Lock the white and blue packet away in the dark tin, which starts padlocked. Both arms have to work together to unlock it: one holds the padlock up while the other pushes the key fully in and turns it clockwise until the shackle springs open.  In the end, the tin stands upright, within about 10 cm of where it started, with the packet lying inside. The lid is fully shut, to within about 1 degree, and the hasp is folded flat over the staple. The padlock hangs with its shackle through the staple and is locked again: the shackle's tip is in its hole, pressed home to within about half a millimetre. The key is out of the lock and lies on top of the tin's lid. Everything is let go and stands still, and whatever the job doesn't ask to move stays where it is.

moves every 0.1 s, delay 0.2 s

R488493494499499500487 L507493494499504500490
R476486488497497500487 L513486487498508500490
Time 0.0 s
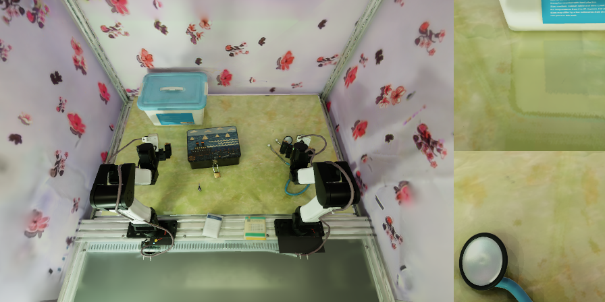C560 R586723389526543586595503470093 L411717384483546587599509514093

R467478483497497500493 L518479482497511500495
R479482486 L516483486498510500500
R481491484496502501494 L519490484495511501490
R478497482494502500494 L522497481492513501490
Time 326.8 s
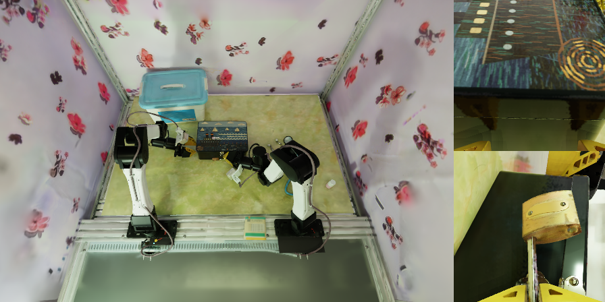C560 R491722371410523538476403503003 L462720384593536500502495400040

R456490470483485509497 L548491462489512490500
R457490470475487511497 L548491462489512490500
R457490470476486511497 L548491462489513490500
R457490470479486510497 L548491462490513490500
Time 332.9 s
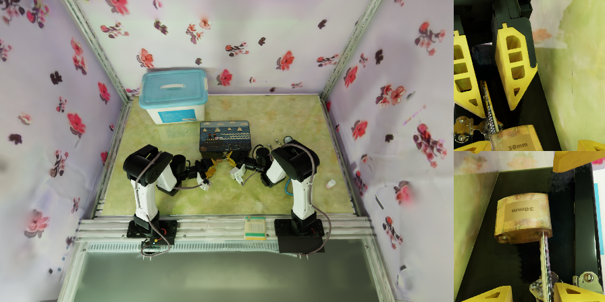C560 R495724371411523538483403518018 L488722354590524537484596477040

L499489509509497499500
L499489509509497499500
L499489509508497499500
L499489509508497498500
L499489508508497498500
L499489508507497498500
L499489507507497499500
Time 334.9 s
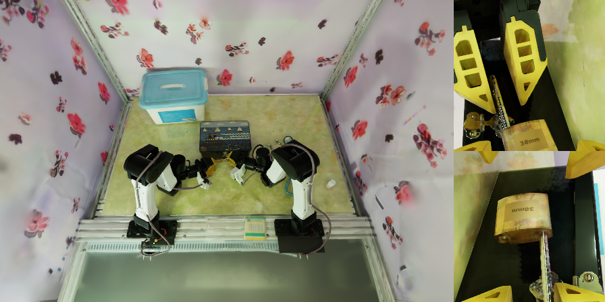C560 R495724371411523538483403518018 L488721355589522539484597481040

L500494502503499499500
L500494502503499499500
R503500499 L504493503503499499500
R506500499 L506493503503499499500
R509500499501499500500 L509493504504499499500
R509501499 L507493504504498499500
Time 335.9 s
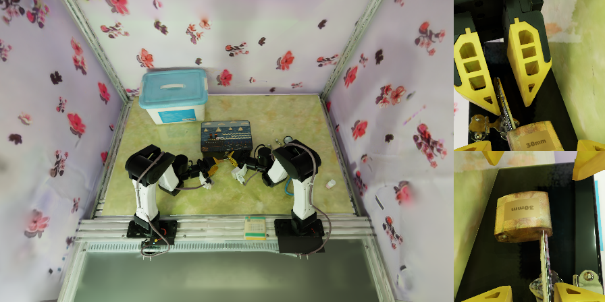C560 R498724372411523539483403518018 L490720356589521540484597484040

R506501497 L503497503
R504502497 L502497503
R503502497 L501497503
R502502497 L501497502
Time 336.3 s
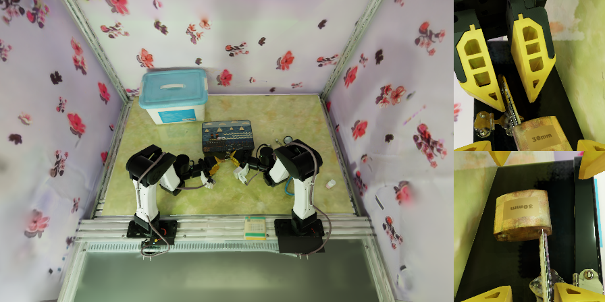C560 R499724372410523538483403518018 L492720356589521541484598485040

R502502497 L501498502
R502502497 L501498502
R502502497 L501497502
R502502497 L501498502
R502502497 L501497502
R501502497 L501497502
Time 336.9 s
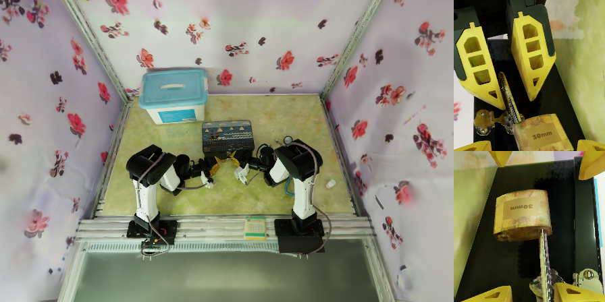C560 R500724372410522538483403518018 L492720357589521541484598485040

R500502497 L501498502
R499501498 L501498502
R499502498 L501498502
R499502498 L501498502
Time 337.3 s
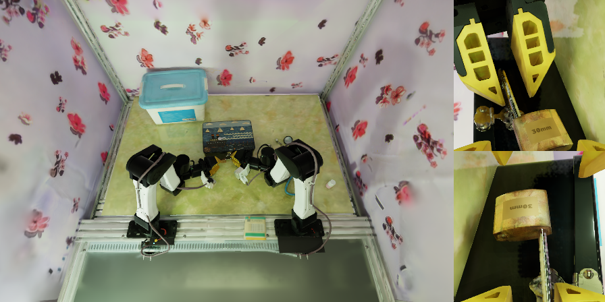C560 R500724372410522538483403518018 L492720357589521542484598485040

R499501498 L501498502
R499501498 L501498502
R499502498 L500498501
R499502498
R499502498
R499502498
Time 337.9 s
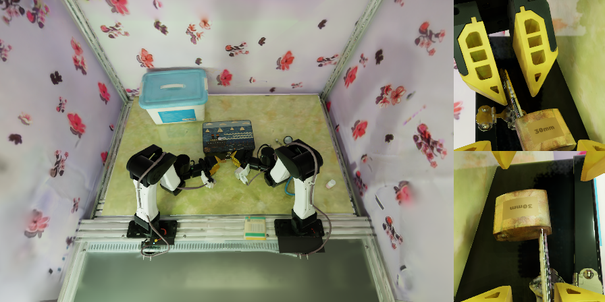C560 R500724372410522538483403518018 L492719357588520542484598486040

R499501498
R499502498
R499501498
R499501498
R499501498
R499501498
R499501498
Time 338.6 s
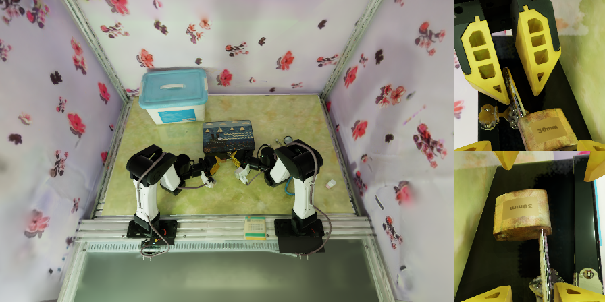C560 R500724372410522538483403518018 L492719357588520542485598486040

R499502498
R499501498
R499501498
R498499497500499500507 L504501500500499501500
R497498496500499500507 L507501500
R496495497 L509501500501498501500
R496494499501499501509 L508501501
R496494499501499501509 L507501502
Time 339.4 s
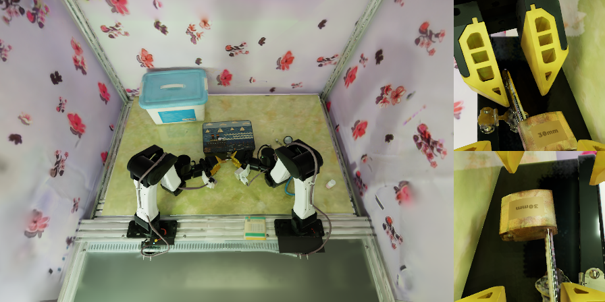C560 R501724371410523538483403519025 L493719357588520543485598486040

R497493500502499501505 L507501503
R497492500503499501500 L507500503501498501500
R498492500503499502500 L506500503
R499493500503499502500 L504500503
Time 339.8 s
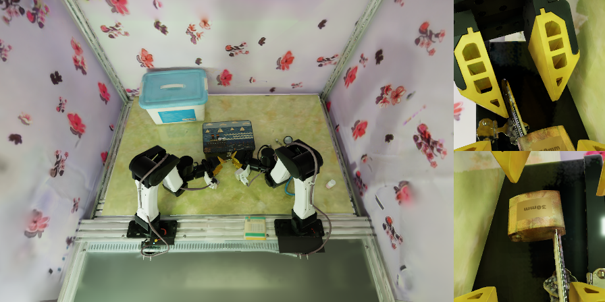C560 R501725371411524538482404520033 L495719356588520544484598486040

R499493500503499502500 L502501503
R498493501503499501500 L502501502
R498493501503499501500 L502501501
R498493501503499501500 L502501501
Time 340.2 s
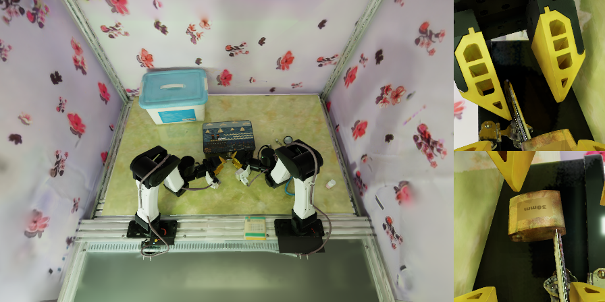C560 R501725370411524538482404520034 L497719357587520545484598487040

R498493501503499501500 L502501501
R498493501503499502500 L502501501
R497493501503499502500 L502501501
R498493501503499502500 L502502501
R498493501503499502500 L501502500
R497493501503499502500 L500503499
R497493501503500501500 L500504499
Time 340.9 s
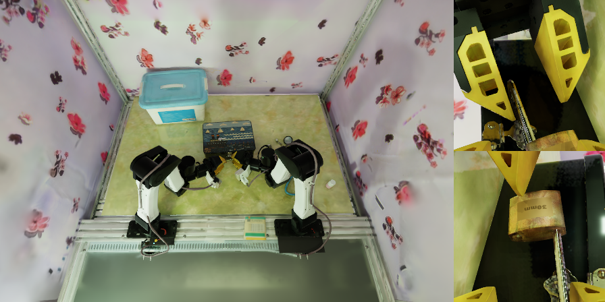C560 R501725370411524538482404520034 L497719357587519545484598488040

R497493501503500501500 L500504499
R498493501503500502500 L500504499
R498493501503500502500 L500504499
R498493501503500501500 L500504499
R497493501503499501500 L499504499
R497493502503500501500 L499504499
R497493502503500502500 L499503500
R497493502503500502500 L499503500
R497493502503500502500 L499503500
R497493502503500502500 L499502500
R497493502503500501500 L499502500
R497493502503500501500 L499502500
R498493502503500501500
R498493502503500501500
R498493502503500501500
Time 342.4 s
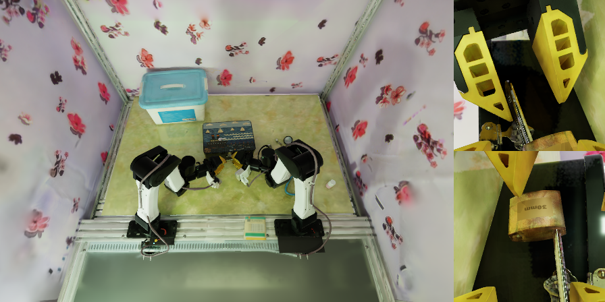C560 R501725370411524538482404520034 L497719357587520545484598487040

R498493502503500501500
R498493502503500501500
R498493502503500501500
R498493502
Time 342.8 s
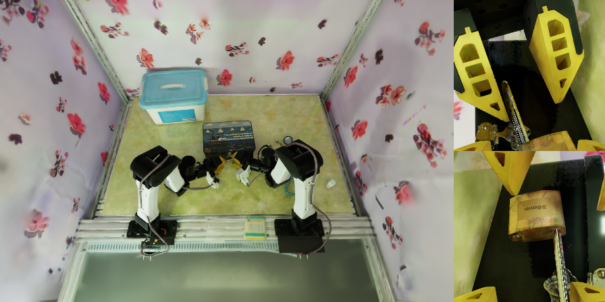C560 R501725370411524538482404520034 L497719357587521545484598486040

R499493502
R499493503
R499494502
R499494502
R499494503
R499494503
R499494502
R499494503
R499493503
R499493502
R499494502
R499494503
R499494503
R499494503
R499493503
R499493502
R499494502
R499494503
R499494502
R499494502
R499494502
R499494502
R499494502
R499494502
R499494502
R499494502
R499494502
R499495502
R499496502
R499496502
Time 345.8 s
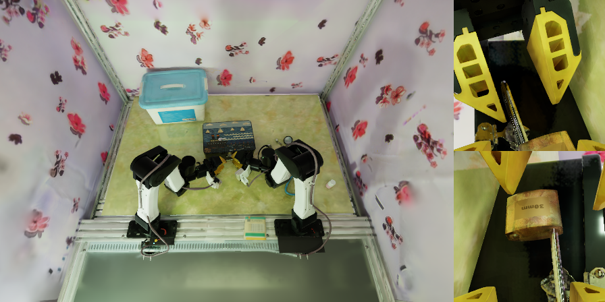C560 R501725371411524538482403519034 L497719357587521545483598486040

R499497501
R499497501
R499497501
R499497501
R499495501501498501500 L501500502501498501500
R500492501502497502500 L502500505502496502500
R501491501503496502500 L501501509502496502500
R501490500503495502500 L502501509501498501500
R503490500503494502496 L501502509
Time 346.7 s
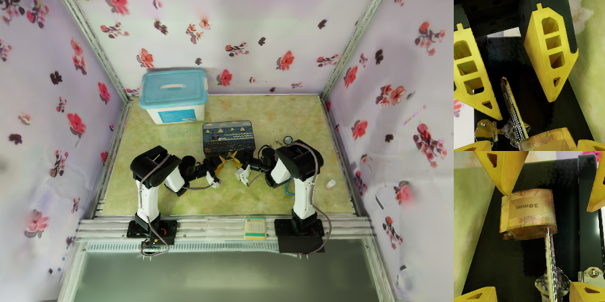C560 R501724371410523538483403518034 L497719358586521547483598487040

R504491500503494502500 L499504509
R504493500502494502493 L499506508
R503495500501494502495 L499506508
R502495500501495501500 L498506508
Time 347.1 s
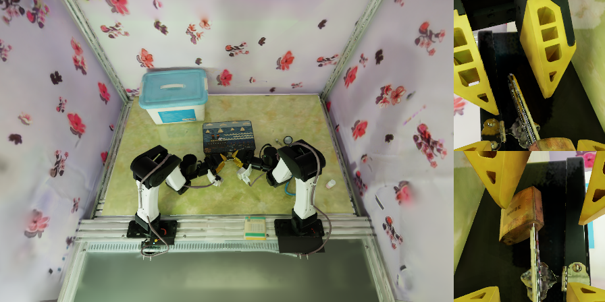C560 R502722371409521537483403515031 L498719360586520548483598488040

R501495500501495501500 L497507507
R500496500501496501500 L497507505
R501497501500496501500 L498508503
R500498501499497501500 L499508501
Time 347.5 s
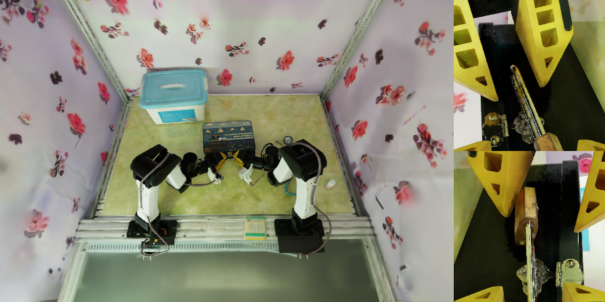C560 R503721370408520534484402512026 L498718362585520549483598489040

R500498501499497501500 L499508500
R500498501 L499507500498501501492
R500498501 L499507500499501501492
R500498502 L499506500499501501489
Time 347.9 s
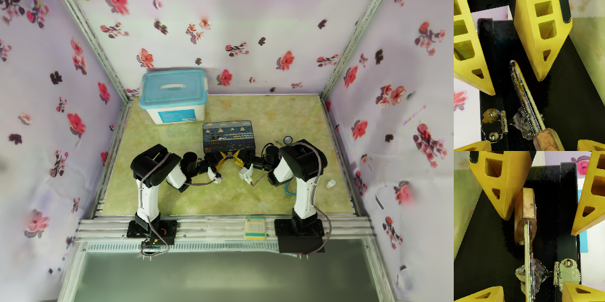C560 R503721370408519534484402512026 L498718363585520549483598489040

R500498502 L499504500499501501493
R500499502 L499504500
R500498502 L499503500
R500498502 L499503500
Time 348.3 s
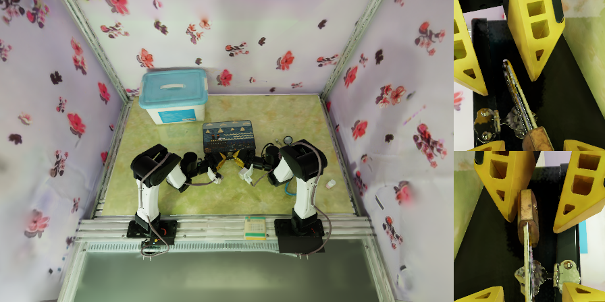C560 R503721370408519533484402512026 L498719363585521549482598488027

R500499502 L499503500
R500499502 L499503500
R500498502 L499503500
R500499502 L500502500
R500498502 L500502499
R500498502 L501502499
R500499502 L500502499
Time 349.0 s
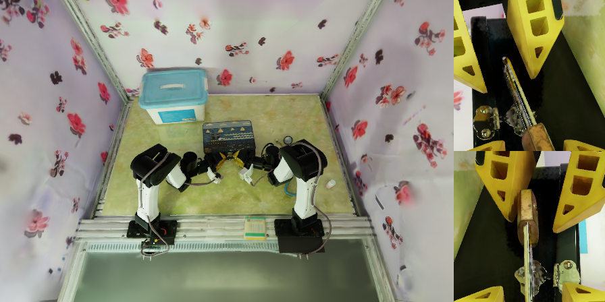C560 R503721370408519533484402512026 L498719363584522549482598488027

R500498502 L500502499
R500499502 L501502499
R500498502 L501502499
R500498502 L501502499
R500499502 L501502499
R500499502 L501502499
R500499502 L501502499
R500499502 L500502499
R500499502
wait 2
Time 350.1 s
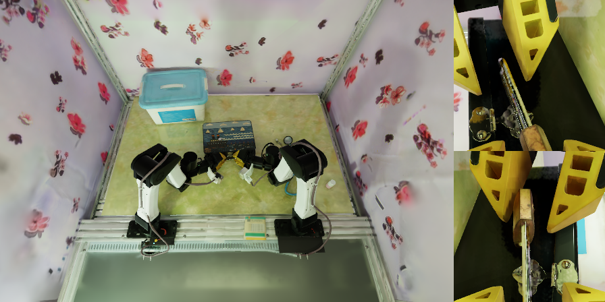C560 R503720370408519533484402511026 L498720363585522548482598487027

R500503499
R500503500
R500503500
R500503500
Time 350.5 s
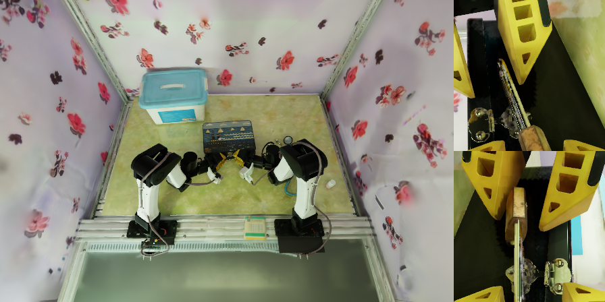C560 R503719371407518532485402510026 L498720363585522548482598487027

R500504499
R500504499
R501506499497500499495
R502507499497500499495
R503508499496499499493
R503509499496499498495
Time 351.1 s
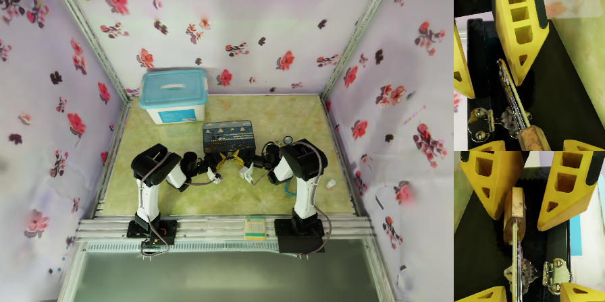C560 R503719371407518532485402510023 L498720363585522548482598487027

R502510499496499498500
R501510498496499498500
R501509498497500499500
R501509499497500499500
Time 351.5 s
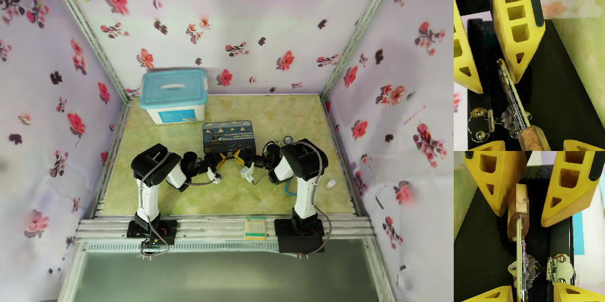C560 R504720371407518531485402511018 L498720363585522548482598487027

R501508499497500499500
R501508499497500499500
R501508499497500499500
R501508499497500499500
R501508499497500499500
R501508499497500499500
R500508499497500499500
R500507499497500499500
R500505499
R500504499
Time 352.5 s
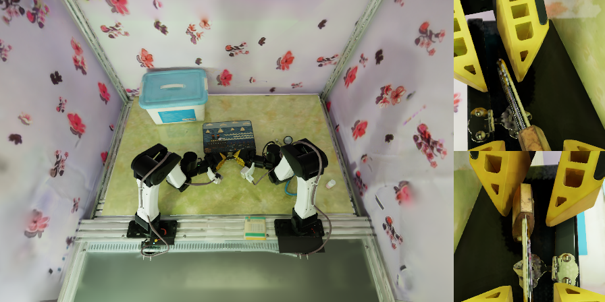C560 R504721371407519531484402512018 L498720363585522548482598487027

R500503499
R500503499
R500503499
R500503499
R500503499
R500503499
R500503499
R500502499
hold
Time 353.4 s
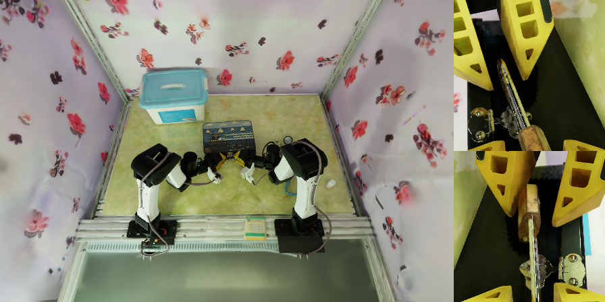C560 R504722371407520530484402513018 L498720363585522548482598487027

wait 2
R500500500500500500495 L500499500500500500495
R500500500500500500495 L500499500500500500495
L500499499500500500494
L501499499500500500494
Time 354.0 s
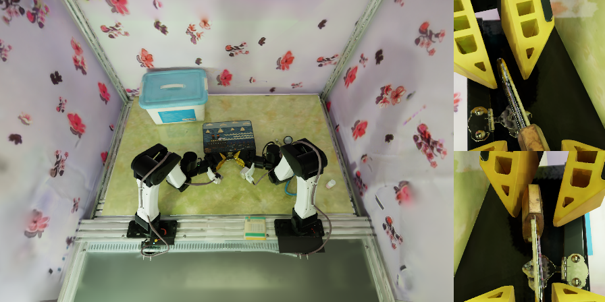C560 R504722371407520530484402514015 L498720363585522548482598487024

L501499499500500500494
L501499499500500500494
L501499499500500500495
L501499499501500500495
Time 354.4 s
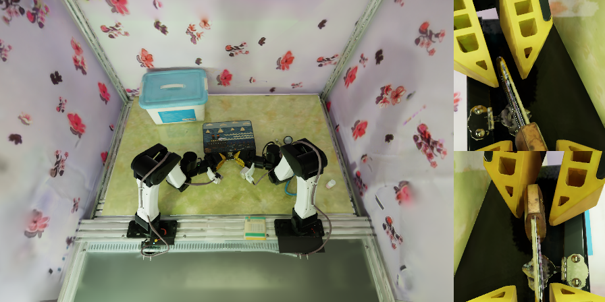C560 R504722371407520530484402514014 L498720363585522548482598487020

R500500500500500500495 L501499499501500500507
R500500500500500500495
R500500500500500500495
R500501500499500499495
R500502499499500499495
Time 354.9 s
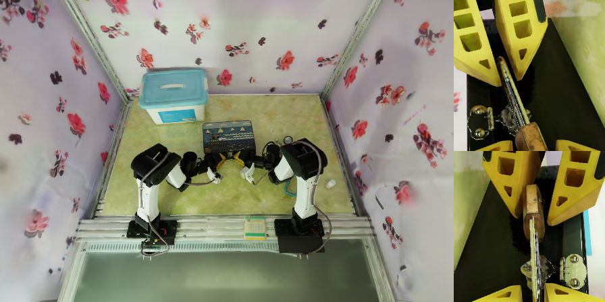C560 R504722371407519530484402513007 L498720363585522548482598487020

R500503499
R500503500
R500503499
R500503499498501499507
R500503499
R500503500
R501503500
R501503500
R500503499
R500503499
R500503500
R501503500
R501503500
R500503500
R500503500
R500503500
R500503500
R500503500
R501503500
R501503500
R501503500
R500503500
R500503500
R501503500
R501503500
R501503500
R501503500
R501503500
R499503499 L502499500
R497503498498500499500 L503497499501501499500
R495503495498498499500 L508492498502503498500
R491503492498496500500 L512488496503505496500
R488503489498495500500 L515483495504506495500
R486503486499493500500 L519479493505508494500
R484503484499492500500 L522476492505509493500
R484503482499491501500 L523474491506509492500
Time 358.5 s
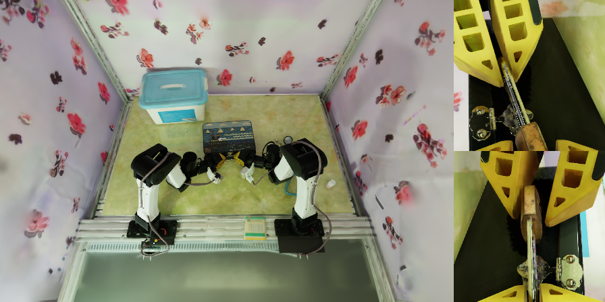C560 R503721370406519530484402512004 L498720363585522548482598488019

R482503480498490501500 L525471490508511492500
R480502478496489501500 L527467489510512491500
R479502476495488501500 L529464487511514491500
R477502474494487501500 L531461485513515490500
R475502472494485501500 L533458484513516489500
R474501470496484501500 L535456482513517488500
R474501469497484502500 L536455481513517488500
R474501468497484502500 L536455481513518487500
R474501468497484502500 L536455481513518487500
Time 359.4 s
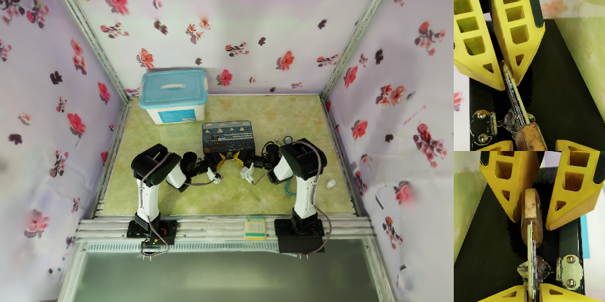C560 R503721370406519530484402513004 L498720363585522549482598488019

R475502468496484501500 L536455481513518488500
R480502476496488501500 L529464486510514490500
R484502483497491501500 L522474491507510493500
R484502483497491501500 L522474491507510493500
R488503488497494500500 L516481494505507495500
R491503492498496500500 L512486496504505496500
R493503495498498500500 L508491498502503497500
R494503495 L507492499502503498500
R496503498498499499500 L504495500501502498500
R497503499499500499500 L502498500500501499500
R499503501499501499500 L500500501500500500500
R500503502499502499500 L498502502499499500500
R501503504499503499500 L497504503498499501500
R502503505499504499500 L496506503498498501500
R504503506499504499500 L496508502497498502500
R503503506499504499500 L496508502497498502500
R503503505499504499500 L497508501497498502500
R502503505499503499500 L497508501497498502500
R502503505499503499500 L497508501497498502500
R502503505499503499500 L497508501497499502500
R502503505499503499500 L498508501497499502500
R502503505499503499500 L498508501497499502500
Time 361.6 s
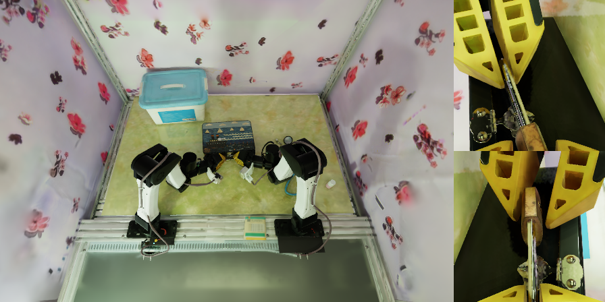C560 R503721371406519530484402513004 L497720363584521549482598488019

R502503504499503499500 L498507501497499502500
R502503504499503499500 L498507501497499502500
R502502504499503499500 L498507501497499502500
R502502504499503499500 L498507501497499502500
R502503504499503499500 L498507501497499502500
R502503504499503499500 L498507501497499502500
R502502504499503499500 L498507501497499502500
R502503504499503499500 L498507501497499502500
R502503504499503499500 L498507501497499502500
R502503504499503499500 L498507501497499502500
R502503504499503499500 L498507501497499502500
R502503504499503499500 L498507501497499501500
R502502504499503499500 L499505501
R502502503 L499505501
R501502503 L500505500
R501502503 L500505500
R497498498501500500500 L505497498501502499500
R493495494502497501500 L510488496503504497500
R490492491502494502500 L514481494505506495500
R487488487503492503500 L519474492507508493500
R484486484504490504500 L520468492509509492500
R482484482505488505500 L523463491511510490500
R481482480506487505500 L524459490512511489500
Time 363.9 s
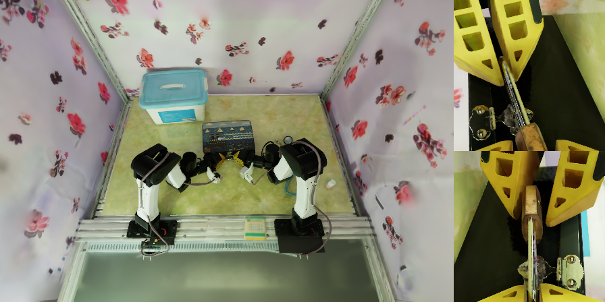C560 R503721371407519531484402513004 L497720364584522550482598488019

R482482480506487505500 L523459489513511489500
R480481478506486506500 L525456489514512489500
R479480477507485506500 L527454488514513488500
R479478476507484506500 L528451487515513487500
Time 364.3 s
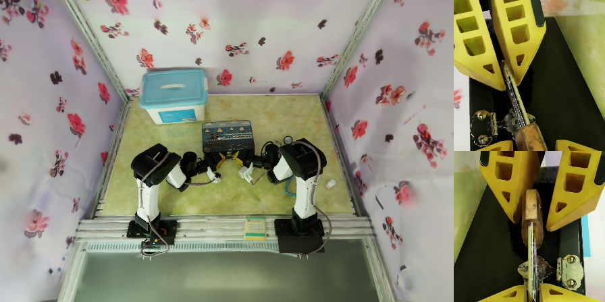C560 R503721371407520531484402513004 L497720364584522550482598488019

R478477475507483507500 L529449487516514486500
R477476473508482507500 L530446486517514486500
R476475472508481507500 L532444485517515485500
R476475472508481507500 L531444485517515485500
R476475472508481507500 L531444485517515485500
R476475472508481507500 L531444485518515485500
R476475472508481507500 L531444486517515485500
R476475472508481507500 L531444485517515485500
R476475472508481507500 L531444485517515485500
R476475472508481507500 L531444485517515485500
R476475472508481507500 L531444485518515485500
R476475472508481507500 L531444485517515485500
R481480477507485506500 L525454488514512488500
R486485483505488505500 L519464490511510490500
R490489487504491503500 L513474493508507493500
R493493491503494502500 L509482495506505495500
R494493492503494502500 L508484495505505495500
R497496495502496501500 L505490496503504497500
R499498497501497501500 L502495497502502498500
R500500499501499500500 L500498497501502499500
R501501499 L500501497500502500500
R501501500501499500500 L499503497499501500500
R503501501501500500500 L497505498499500501500
R504500503501501500500 L495507498498500501500
R504500503 L495507498
R505500504501502500500 L493510499497499502500
R506501506501503500500 L492512500496498503500
R506500506501503500500 L491512500496498503500
R506501506501503500500 L492511500497498502500
R506500506501503500500 L492510500497498502500
R506500506501503500500 L492510500497498502500
R506500506501503500500 L492511500497498502500
R506500506501503500500 L492511500497498502500
R506500506501503500500 L492511500497498502500
R506500506501503500500 L492511500497498502500
R506500506 L492512499496498503500
R502500503 L491509498497498502500
R499500500501502500500 L492506496
L492505496498499501500
R497500499 L491504495
R494500497500501500500 L491502494499499501500
R492500495 L491501493499500500500
R493500495 L493500493
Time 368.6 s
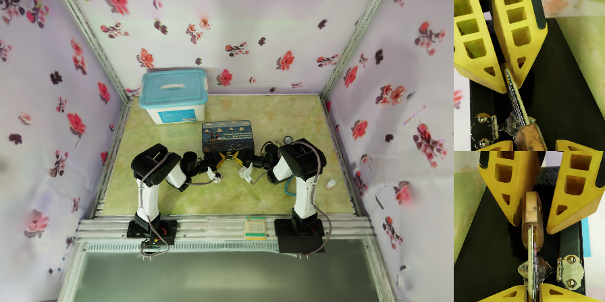C560 R502721371407520531484402513004 L497720364584522549482598488019

R493500494 L494499493
R492500492 L495499491
R493500493500499500526 L495499491499501500516
R495500493500499500526 L497499491499501500516
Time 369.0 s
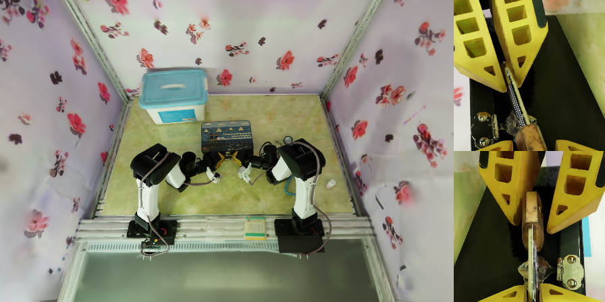C560 R501721371407520532484402513004 L496720364584521550482598488019

R495499491500497501515 L499496493500502499510
R493495489501496501500 L502490495502502498500
R493495489501496501500 L503490495503502498500
R493495490501496502500 L502490495503502498500
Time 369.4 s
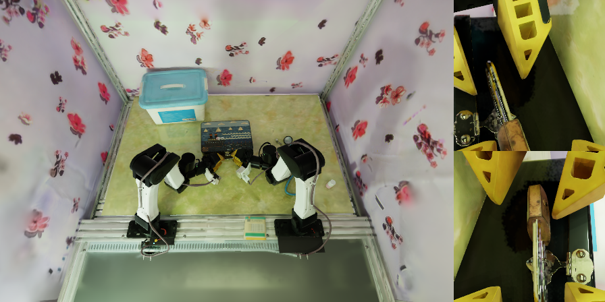C560 R501723372409522535483403515029 L495722363583525550480597485035

R493495489502496502500 L503490495503502498500
R493494489502496502500 L503489495502503497500
R493494489502496502500 L503489495502502497500
R493494489502496502500 L503489495502502497500
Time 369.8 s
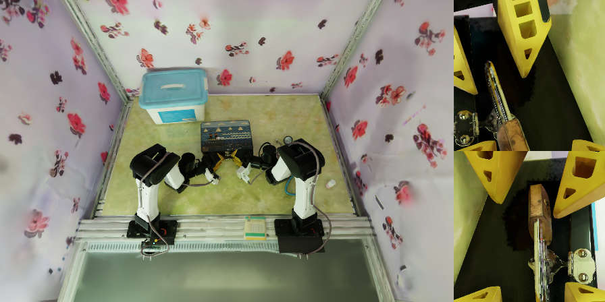C560 R501723372409522535482403515029 L495722363583525551480597486035

R493494489502496502500 L503489495502503497500
R493494489502496502500 L503489495502503497500
R494493491502496502500 L503489495502503497500
R494492492503495502500 L503489495502502497500
R495492493503496502500 L503489495502502497500
R495492494503496502500 L502490495502502497500
